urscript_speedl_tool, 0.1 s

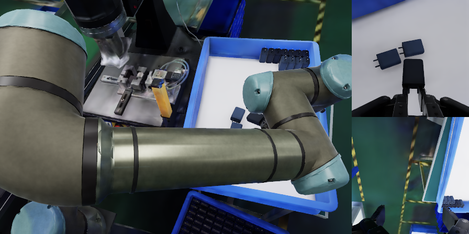R 501 318 162, 14 87 47, -96 1 26, 87. L 192 637 331, -17 96 24, 68 -6 73, 18. Camera 740, -12 86 50, 99 14 0

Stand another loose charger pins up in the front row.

speedl(in_tool([0.000, 0.000, 0.000, 0.00, 0.00, 0.00]), a=5) # right
rq_move(1) # right
speedl(in_tool([0.035, 0.067, -0.052, 0.00, -0.62, -0.35]), a=5) # left
rq_move(255) # left
